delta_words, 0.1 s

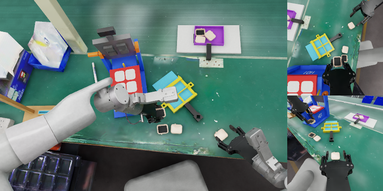R 207 801 140, -51 50 70, 80 -1 59, 61. L -35 763 221, 47 88 9, 16 1 -99, 37. Camera 857, -11 93 35, 99 12 0

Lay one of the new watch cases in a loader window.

R down 1 near 2 tipaway 0 open 2 L right 28 down 16 away 43 ccw 13 tipright 1 close 13
